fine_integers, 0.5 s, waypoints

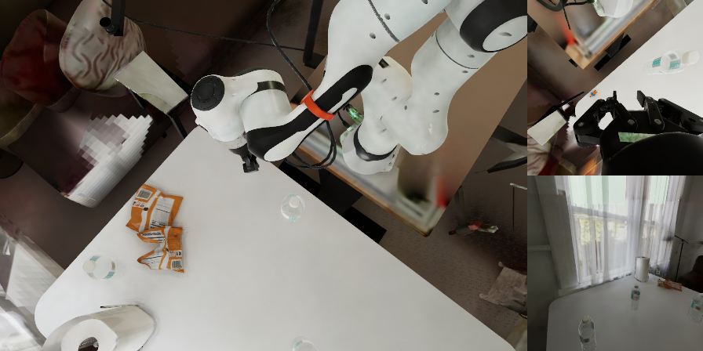R 268 -235 192, -10 16 -98, 67 74 5, 50. Camera 508 -18 1145, -22 -16 -96, -59 80 0
26841,-23469,19220,-10719,-27829,-1709,4958

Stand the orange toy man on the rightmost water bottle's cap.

22154,-35257,7629,-17685,-21737,-3429,5057
